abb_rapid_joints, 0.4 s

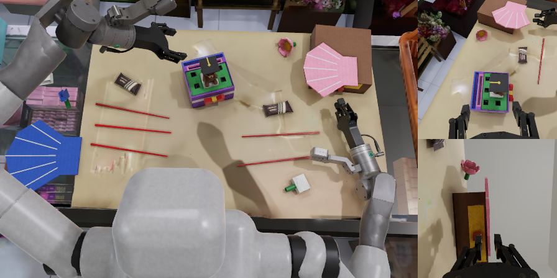R joints -32 35 26 -100 -52 -30 -10, 429 -410 66, 96 28 0, 0 0 100, 19. L joints -129 45 115 -91 -96 43 -33, 486 48 281, 29 -67 -69, -91 -40 0, 65. Camera 2 -45 1040, 31 1 -95, 2 -100 -1
T_ROB_R: MoveAbsJ [-31.8,35.1,26.4,-99.8,-51.6,-30.4,-9.5], vmax, fine, tool0;
T_ROB_R: g_MoveTo 19.2;
T_ROB_L: MoveAbsJ [-129.3,44.6,114.6,-91.5,-95.7,43.3,-33.0], vmax, fine, tool0;
T_ROB_L: g_MoveTo 65.3;

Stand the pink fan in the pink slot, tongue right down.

T_ROB_R: MoveAbsJ [-27.4,35.7,23.3,-98.9,-51.6,-28.2,-7.5], vmax, fine, tool0;
T_ROB_R: g_MoveTo 23.0;
T_ROB_L: g_MoveTo 65.6;
